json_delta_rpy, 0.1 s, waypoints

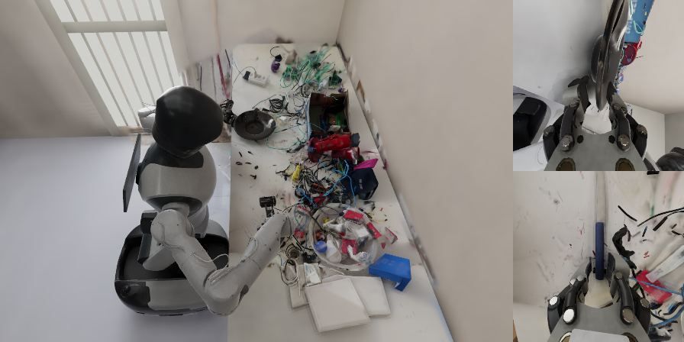R 363 -107 16, -5 49 -87, 99 10 0, 26. L 218 544 38, 87 -32 -37, 35 -12 93, 28. Camera 270 -693 1184, 3 61 -80, 100 -4 0

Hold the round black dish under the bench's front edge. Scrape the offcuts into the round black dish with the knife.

{"right": {"position": {"x": -0.1, "y": -0.2, "z": -0.7}, "rotation": {"roll": 0.1, "pitch": -0.1, "yaw": -0.1}}, "left": {"position": {"x": 3.8, "y": -1.3, "z": -1.3}, "rotation": {"roll": 0.1, "pitch": 0.1, "yaw": -0.2}, "grip": 0.23}}
